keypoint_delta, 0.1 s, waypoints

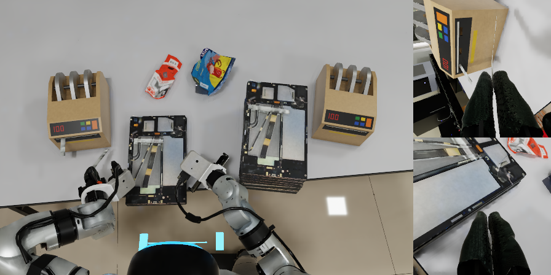R -27 883 327, -52 53 67, 59 -35 73, 0. L -268 843 275, -36 53 77, 21 85 -48, 1. Camera 944, 1 92 40, 100 -1 0

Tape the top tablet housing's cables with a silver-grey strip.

R501500500 L506493533595490525599498521
